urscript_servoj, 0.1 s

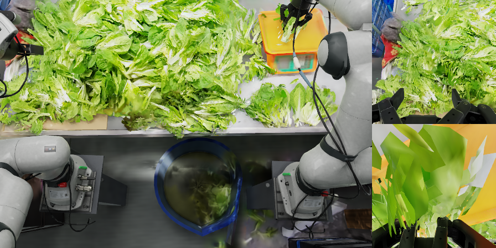R joints 5 40 -6 -80 10 102 16, 643 -434 145, -29 11 -95, -35 -94 0, 31. L joints 8 -63 4 -164 -2 127 12, 344 527 379, 45 -1 -89, -2 -100 1, 89. Camera -152 -13 1193, 31 1 -95, 3 -100 0
servoj([0.0956, 0.6968, -0.1052, -1.3967, 0.1818, 1.7825, 0.2840]) # right
rq_move(167) # right
servoj([0.1350, -1.1054, 0.0674, -2.8572, -0.0403, 2.2091, 0.2028]) # left
rq_move(0) # left

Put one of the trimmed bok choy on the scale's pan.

servoj([0.0965, 0.7025, -0.1045, -1.3942, 0.1796, 1.7857, 0.2838]) # right
rq_move(169) # right
